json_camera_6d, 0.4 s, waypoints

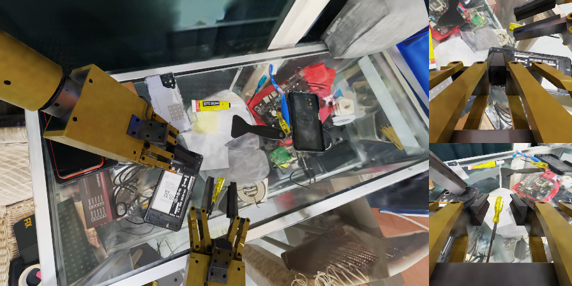R 13 89 393, 9 -69 72, 96 25 12, 34. L -56 32 390, 42 34 84, -15 94 -31, 0. Camera 414, 18 -27 -94
{"right": {"position": [0.013, 0.089, 0.393], "rotation": [0.261, -0.677, -0.688, 0.961, 0.248, 0.121], "gripper": 0.034}, "left": {"position": [-0.056, 0.032, 0.390], "rotation": [0.894, -0.005, -0.449, -0.149, 0.940, -0.307], "gripper": 0.000}}

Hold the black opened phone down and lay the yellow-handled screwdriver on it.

{"right": {"position": [0.013, 0.089, 0.394], "rotation": [0.262, -0.677, -0.688, 0.961, 0.248, 0.122], "gripper": 0.000}, "left": {"position": [-0.059, 0.032, 0.392], "rotation": [0.898, -0.003, -0.441, -0.149, 0.939, -0.309], "gripper": 0.000}}
